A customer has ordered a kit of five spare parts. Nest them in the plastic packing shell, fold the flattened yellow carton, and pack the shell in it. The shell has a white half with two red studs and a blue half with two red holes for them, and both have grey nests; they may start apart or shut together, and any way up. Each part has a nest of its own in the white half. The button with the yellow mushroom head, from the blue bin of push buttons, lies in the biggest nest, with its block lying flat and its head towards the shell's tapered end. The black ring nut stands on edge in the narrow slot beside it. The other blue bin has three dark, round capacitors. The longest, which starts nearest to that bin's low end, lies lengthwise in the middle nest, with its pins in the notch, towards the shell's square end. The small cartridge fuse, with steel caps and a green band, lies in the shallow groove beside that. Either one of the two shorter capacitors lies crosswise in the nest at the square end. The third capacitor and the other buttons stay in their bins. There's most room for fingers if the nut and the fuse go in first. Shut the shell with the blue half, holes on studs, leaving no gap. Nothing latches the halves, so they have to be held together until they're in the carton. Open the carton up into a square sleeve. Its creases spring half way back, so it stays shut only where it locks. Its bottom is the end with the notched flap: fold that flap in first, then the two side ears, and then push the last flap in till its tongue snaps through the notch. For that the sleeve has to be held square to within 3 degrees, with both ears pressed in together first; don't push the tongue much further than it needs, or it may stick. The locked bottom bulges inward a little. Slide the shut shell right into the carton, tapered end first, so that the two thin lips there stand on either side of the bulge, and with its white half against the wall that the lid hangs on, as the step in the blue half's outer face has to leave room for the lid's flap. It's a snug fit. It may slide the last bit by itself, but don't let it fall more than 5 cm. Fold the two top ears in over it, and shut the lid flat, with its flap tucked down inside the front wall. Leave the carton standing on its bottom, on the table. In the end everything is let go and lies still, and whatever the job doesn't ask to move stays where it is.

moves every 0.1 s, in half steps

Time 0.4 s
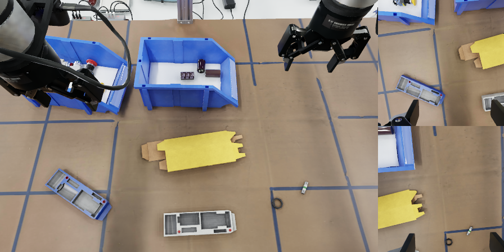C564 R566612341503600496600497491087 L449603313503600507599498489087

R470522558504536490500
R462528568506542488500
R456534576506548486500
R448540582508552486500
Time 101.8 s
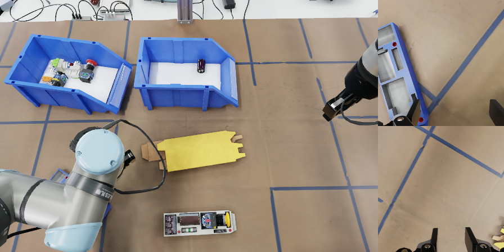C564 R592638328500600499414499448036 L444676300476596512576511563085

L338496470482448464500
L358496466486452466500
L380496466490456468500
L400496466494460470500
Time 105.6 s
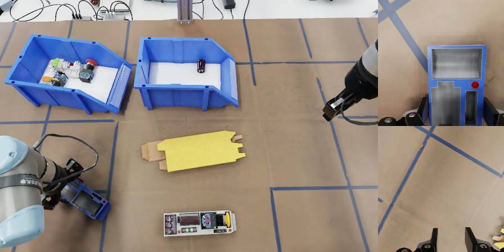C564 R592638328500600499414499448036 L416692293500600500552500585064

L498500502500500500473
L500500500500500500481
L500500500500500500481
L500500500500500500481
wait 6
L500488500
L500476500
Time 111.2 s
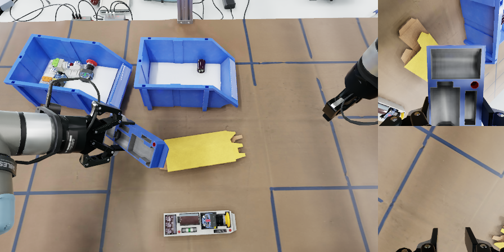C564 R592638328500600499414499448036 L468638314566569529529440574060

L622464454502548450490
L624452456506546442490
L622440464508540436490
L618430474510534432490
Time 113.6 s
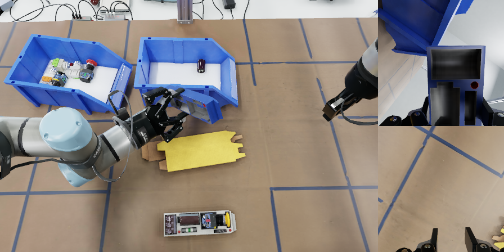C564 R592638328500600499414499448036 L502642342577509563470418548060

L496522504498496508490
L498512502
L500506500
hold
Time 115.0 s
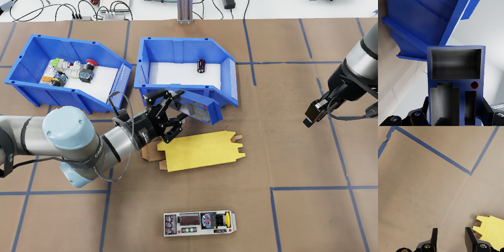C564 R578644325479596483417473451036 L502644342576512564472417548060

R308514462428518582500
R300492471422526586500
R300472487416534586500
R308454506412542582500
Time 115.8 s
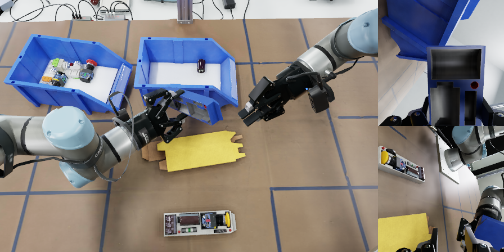C564 R534638326420536453452413514036 L502644342576512564472417548060

R408466590430548536500
R430478582442540526500
R452488566458530518500
R470494544472520510500
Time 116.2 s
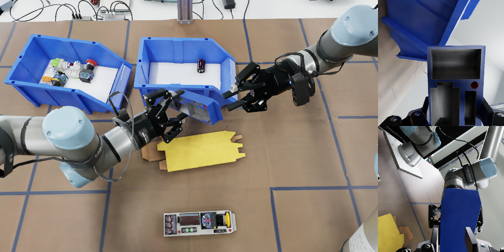C564 R525634335409514461468415543036 L502644342576512564472417548060

R482498526484510506500
R490500514492506504500
R496500506
R498500504
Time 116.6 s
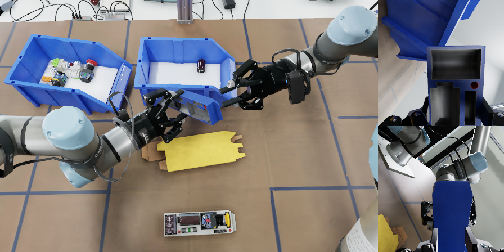C564 R523634338407511464472417548036 L502644342576512564472417548060

hold
hold
hold
hold
hold
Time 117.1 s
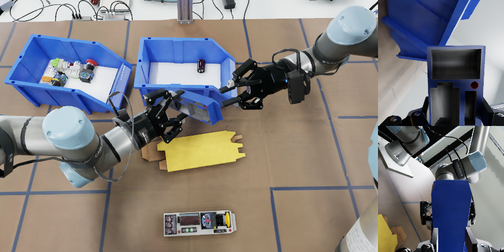C564 R523634338407510464472417549036 L502644342576512564472417548060

R500500500500500498540
R500500500500500498540
R500500500500500498540
R500500498500500500540
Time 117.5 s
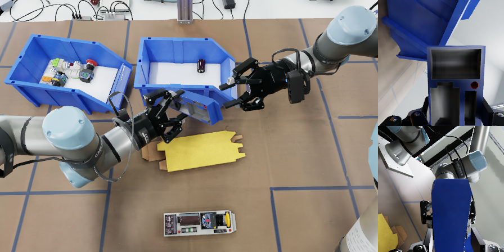C564 R523634338407511464472417549049 L502644342576512564472417548060

R500498498500498500526
R500500498500498500511
hold
hold
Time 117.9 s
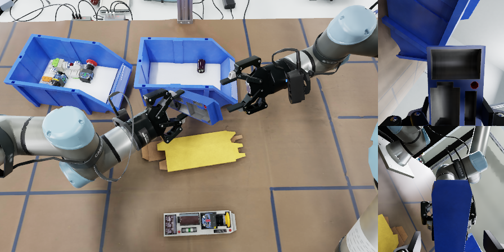C564 R523634338407511464471417548076 L502644342576512564472417548060

hold
hold
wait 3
R488500494500502500510
R478498488500502500510
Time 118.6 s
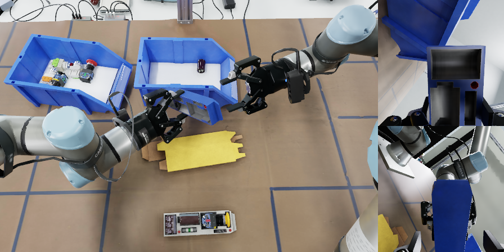C564 R523634338407511464471417548076 L502644342576512564472417548060

R476498488500502500510
R470498484500502498510
R466498482
R462498480
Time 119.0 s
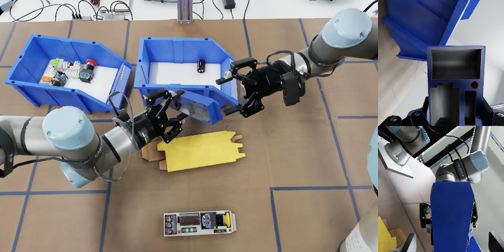C564 R519634336407511464471418549086 L502644342576512564472417548060

R458498480
R456500480
R456500480
R454502480
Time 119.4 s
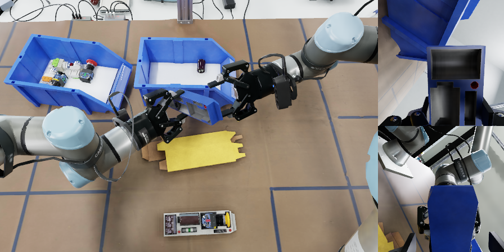C564 R514635334407511464471418549086 L502644342576512564472417548060

R464502484
R464502484
R466502486
R468502486
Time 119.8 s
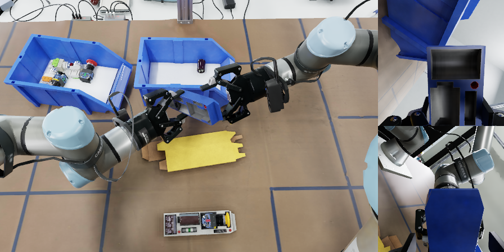C564 R510635332407511464471418549086 L502644342576512564472417548060

R476502490
R484500494
R492500496498500500460
R496498498498500500460
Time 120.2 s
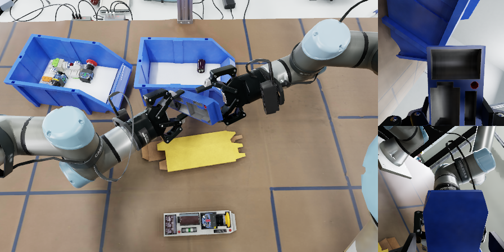C564 R508635331407511464471418549086 L502644342576512564472417548060

R498498498498500500460
hold
R500500500500500500470
R500500500500500500481
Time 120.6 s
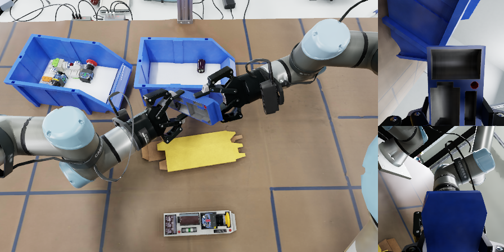C564 R507635331407511464471418549060 L502644342576512564472417548061

R500500500500500500481
R500500500500500500481
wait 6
L500500502500500500523
L500500502500500500523
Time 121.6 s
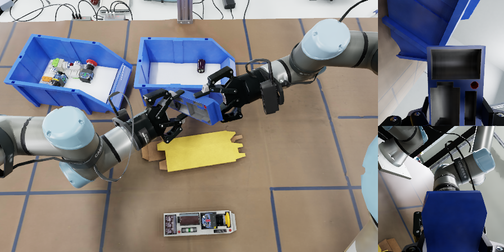C564 R507635331407511464471418549060 L502644342576512564472417548060

L500500502500500500523
L500500502500500500523
L500502498498500500513
hold
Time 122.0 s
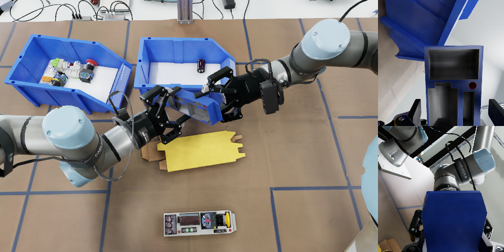C564 R507635331407511464471418550060 L502644342576512564472417548083

hold
hold
hold
hold
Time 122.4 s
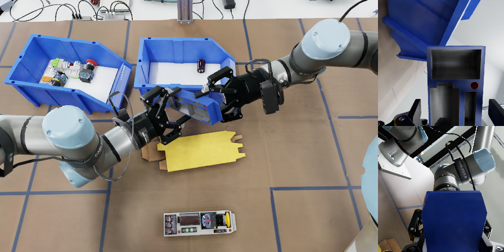C564 R507635331407511464471418549060 L502644342576512564472417549083

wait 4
L494498496
L488498490
L484498486
L480498484
L480498482
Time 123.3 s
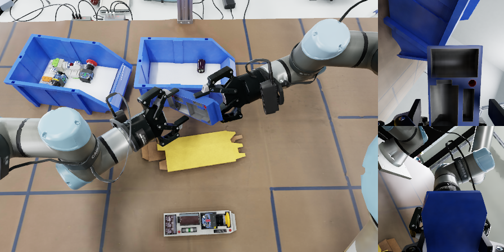C564 R507635331407511464471418549060 L500644341576512564472417549083

L482498484
L484500484
L484500486
L486500488
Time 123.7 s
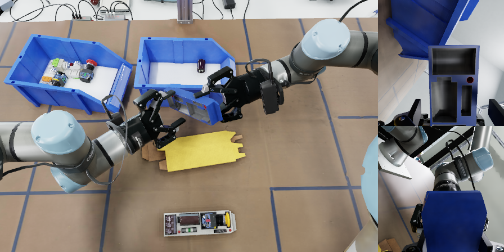C564 R507635331407511464471418549060 L498643339576512564472417549083

L488500488
L488500490
L490500490
L490500490
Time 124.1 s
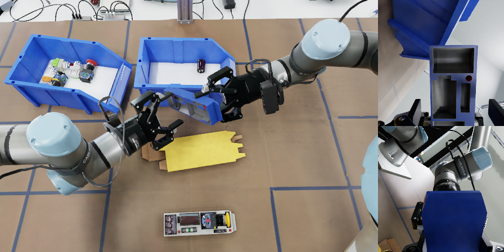C564 R507635331407511464471418549060 L497643338576512564472417549083

L492500492
L492500492
L494500492
L494500494
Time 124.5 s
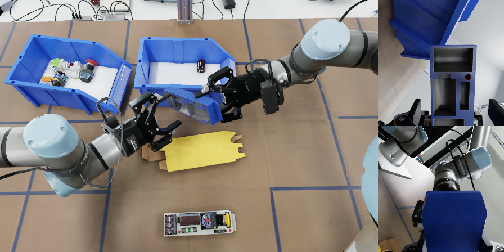C564 R507635331407511464471418549060 L496643337576512564472417549083

L494500494
L494500494
L494500494
L494500494
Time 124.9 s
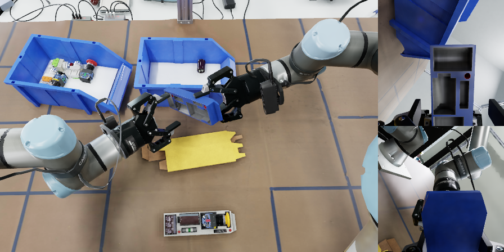C564 R507635331407511464471418549060 L495643336576512564472417549083

L494500494
L494500494
L494500494
L496500494
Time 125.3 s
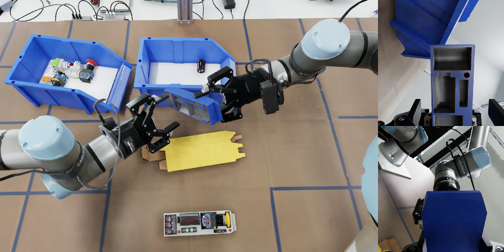C564 R507635331407511464471418549060 L494643336576512564472417549083

L496500496
L498502496
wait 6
L502498500502500500500
L504494500508504500500
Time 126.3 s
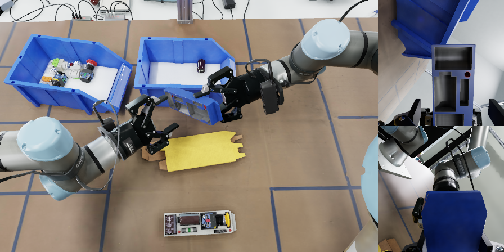C564 R507635331407511464471418549060 L494643335576512564472417548083

L510486498514508500500
L516480494524514502500
L522474490532520504500
L526468482542526506500
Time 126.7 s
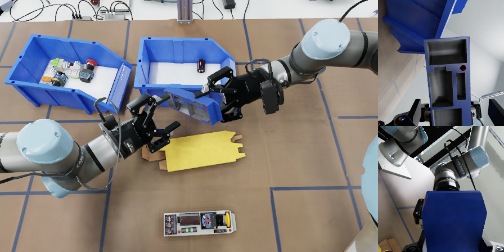C564 R507635331407511464471418549060 L496640335579507561475413542083

L530466474552532510500
L532466466560538512500
L532470456568542516500
L530480446574544520500
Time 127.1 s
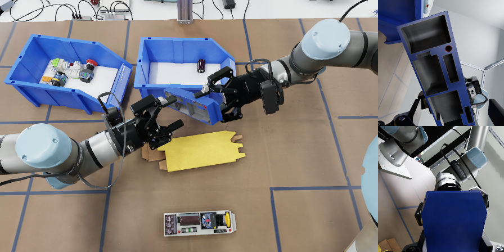C564 R507635331407511464471418549060 L499636331587497549484404523083

L528492438580548524500
L522506432586550530500
L514524428590550536500
L506544426594550540500
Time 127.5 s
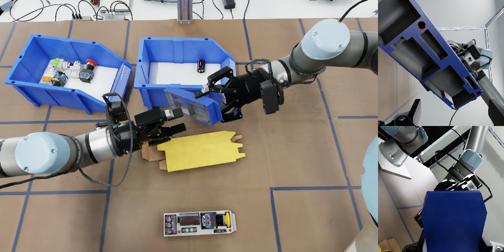C564 R507635331407511464471418549060 L502636323596494528497401490083

L496564428596550546500
L484582436596550550500
L472598446596548554500
L460612460596546558500
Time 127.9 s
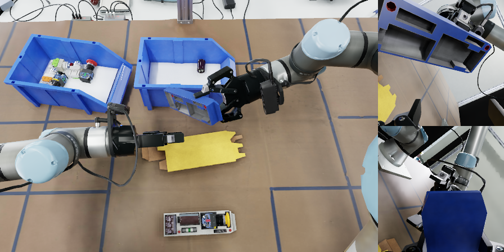C564 R507635331407511464471418549060 L502642315599504509508411455083

L448622476594542560500
L436628490590538562500
L424628506586536564500
L416626520580532564500
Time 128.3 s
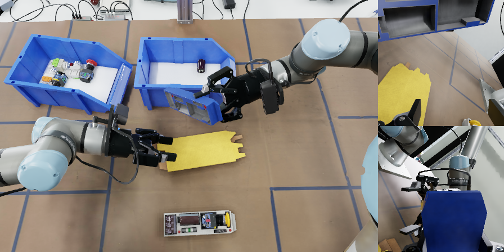C564 R507635331407511464471418549060 L494659312595531498516443420083

L408618534576528564500
L406608544570524562500
L404594550562518558500
L408580552556516554500
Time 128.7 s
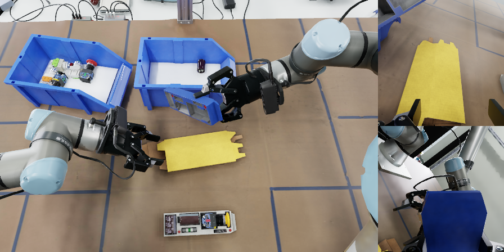C564 R507635331407511464471418549060 L484672317584554501518474405083

L414566550548512548500
L424552544540510540500
L438540538530506532500
L454528528522504524500
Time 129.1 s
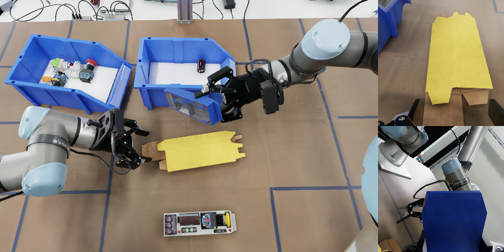C564 R507635331407511464471418549060 L474679322573568508516495401083

L472516518514502514500
L484510510508502508500
L492506504
L496504502
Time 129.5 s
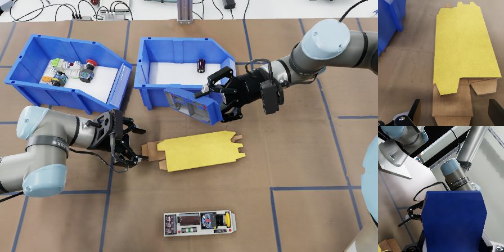C564 R507635331407511464471418549060 L472680324570570511515500401083

hold
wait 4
R498502496502500500490
R496504484506496498490
R490510468514490498490
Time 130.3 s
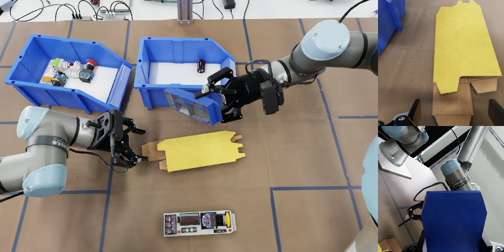C564 R507635331407512464471418549060 L471681324570571511515500401083

R486518446524484498490
R480526424536476498490
R478538404546470498490
R476548388556464496490
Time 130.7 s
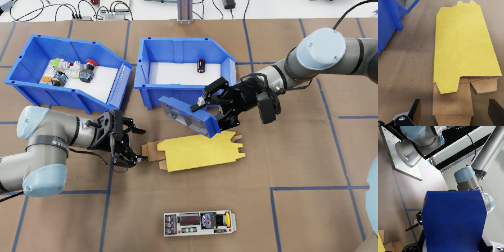C564 R505638322411518458466413535060 L471681324570571511515500401083

R478558374564458496490
R480568364572452496490
R484576358578448494490
R490584356584444494490
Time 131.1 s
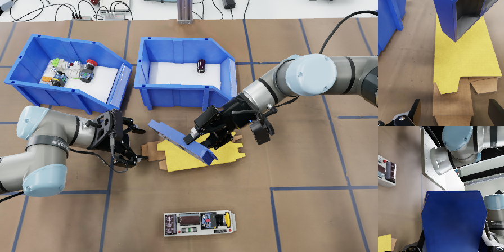C564 R503646306420533449461408502060 L472681324570571511515500401083

R496590360588442494490
R504594366590440494490
R510596376592438494490
R514594386594440492490
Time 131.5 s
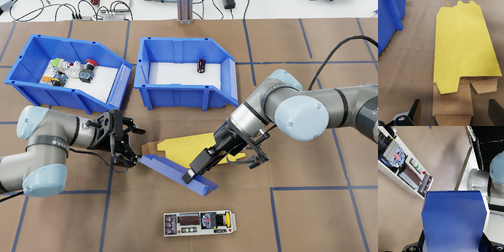C564 R503658290435554447464416459060 L472681324570571511515500401083

R518590398594440492490
R522584412594442492490
R524576424592444492490
R526566436590448494490
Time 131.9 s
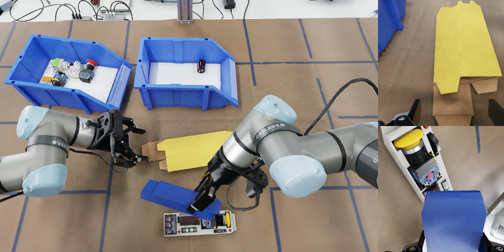C564 R505667279447573456474437426060 L472681324570571511515500401083

R526556448586452494490
R526544458580456494490
R524534466574460494490
R522524472568466494490
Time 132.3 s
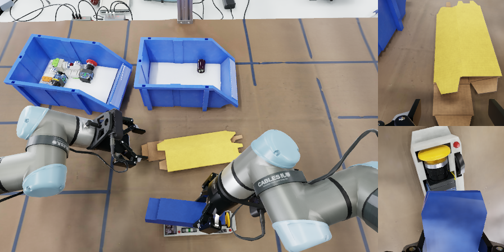C564 R508674273457588477491471405060 L472681324570571511515500401083

R520516476560470496490
R516508482550476496490
R514504486540482498490
R510502490530486498490
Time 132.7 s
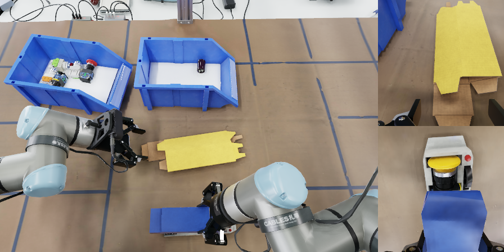C564 R510676270460592493502493400060 L472681324570571511515500401083

R506500494518492500490
R502500496510496500490
R502500498506498500490
hold
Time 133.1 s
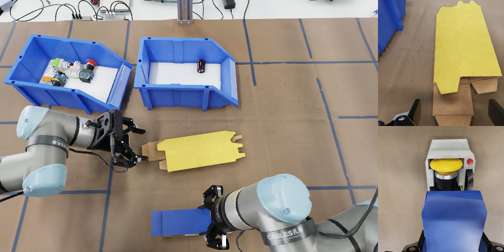C564 R511676270461592497504499400060 L472681324570571511515500401083

hold
hold
hold
hold
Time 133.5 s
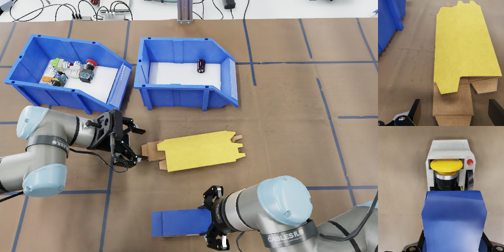C564 R511676270461592498504500400060 L472681324570571511515500401083

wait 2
R508502500
R514506500
R522508500
R524510500
R526512500
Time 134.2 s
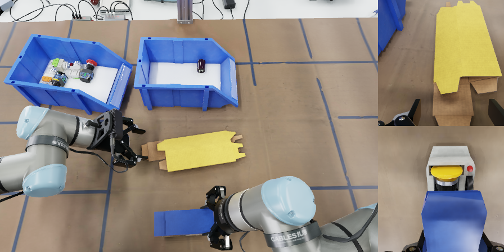C564 R513677270461592498504500400060 L472681324570571511515500401083

R524510500
R522510500
R520510500
R518508500
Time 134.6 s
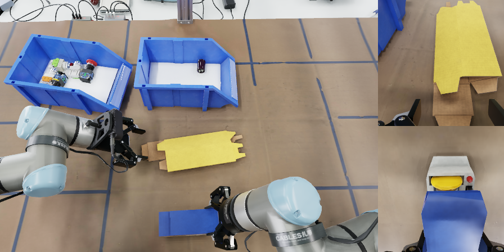C564 R516678270461592498504500400060 L472681324570571511515500401083

R518508500
R514506500
R510504500
R506502498
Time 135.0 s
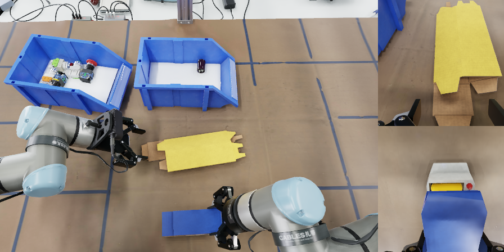C564 R518679270461592498504500400060 L472681324570571511515500401083

R502504498
R502506498
R500508500
R498510500
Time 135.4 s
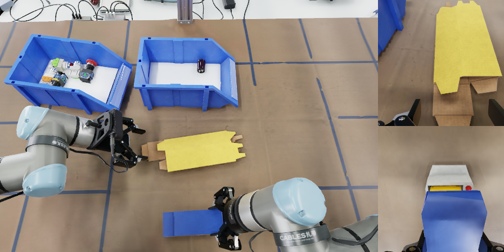C564 R518679270461592498504500400060 L472681324570571511515500401083

R498510500
R498510500
R498508500
R498506500
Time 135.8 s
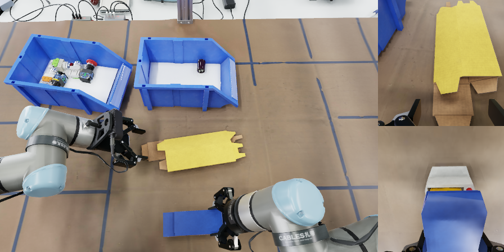C564 R518680270461592498504500400060 L472681324570571511515500401083

R498504500
R498504500
R498504500
R498506500
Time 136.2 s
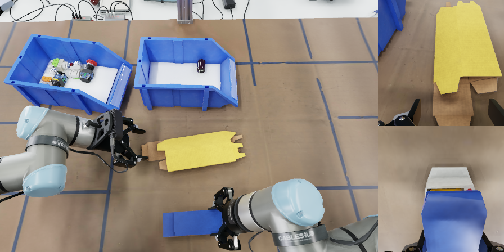C564 R518681270461592498504500400060 L472681324570571511515500401083

R498506500
R498508500
R498508500
R500508500
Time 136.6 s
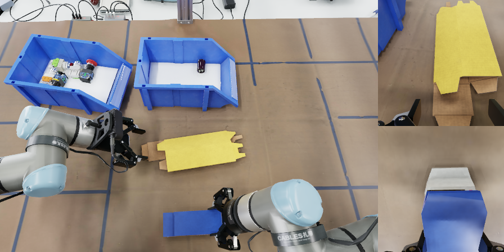C564 R518682270461592498504500400060 L472681324570571511515500401083

R500506500
R500504500
hold
hold
